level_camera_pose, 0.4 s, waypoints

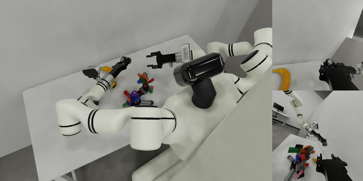R 73 771 702, -97 23 4, -7 -44 89, 46. L -59 753 683, 49 10 87, 75 -56 -35, 35. Camera 1035, 0 83 56, 100 0 0
R518693426403523504493456589046 L485688421549510587575444465035

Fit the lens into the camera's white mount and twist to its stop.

R513687424400506500496442581047 L489683420552500586570442458000
